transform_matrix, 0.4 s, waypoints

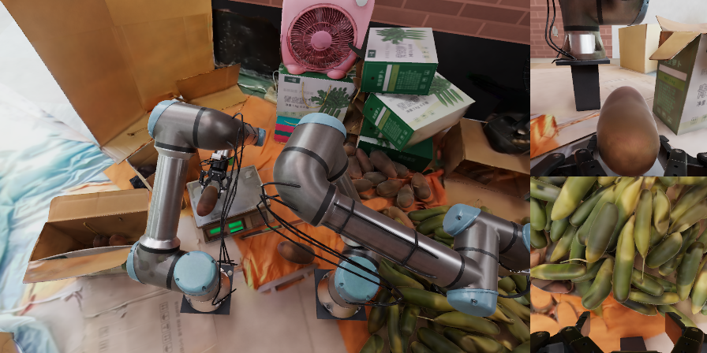R 22 -509 386, 0 0 -100, -100 9 0, 84. L 387 278 144, -92 19 -34, 20 98 0, 66. Camera -195 43 1211, 54 0 -84, 4 -100 2
right matrix: -0.086 -0.996 0.004 0.022 -0.996 0.086 -0.002 -0.509 0.002 -0.004 -1.000 0.386; gripper: 0.084
left matrix: -0.331 0.205 -0.921 0.387 0.069 0.979 0.193 0.278 0.941 0.000 -0.338 0.144; gripper: 0.066

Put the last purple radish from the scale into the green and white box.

right matrix: -0.086 -0.996 0.004 0.022 -0.996 0.086 -0.001 -0.509 0.000 -0.004 -1.000 0.386; gripper: 0.085
left matrix: -0.657 0.078 -0.750 0.337 0.052 0.997 0.057 0.326 0.752 -0.001 -0.659 0.317; gripper: 0.026
